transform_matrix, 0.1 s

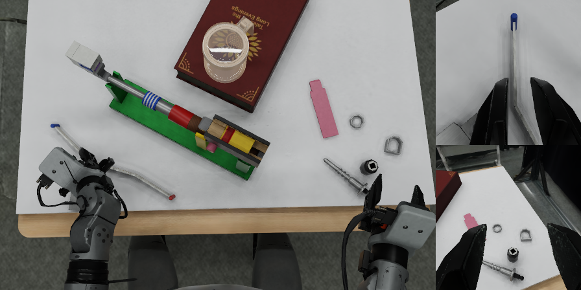R 187 -284 211, 88 -32 -34, -35 -94 0, 53. L 286 244 37, 66 38 -65, 65 -72 24, 19. Camera 125 -11 952, 18 -1 -98, -4 -100 0
right matrix: 0.314 -0.345 0.885 0.187 -0.120 -0.939 -0.324 -0.284 0.942 -0.004 -0.336 0.211; gripper: 0.053
left matrix: 0.373 0.651 0.661 0.286 0.579 -0.720 0.383 0.244 0.725 0.240 -0.645 0.037; gripper: 0.019

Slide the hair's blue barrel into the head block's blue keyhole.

right matrix: 0.314 -0.346 0.884 0.187 -0.119 -0.938 -0.325 -0.284 0.942 -0.003 -0.335 0.211; gripper: 0.054
left matrix: 0.374 0.654 0.658 0.297 0.580 -0.718 0.384 0.253 0.723 0.238 -0.648 0.026; gripper: 0.018
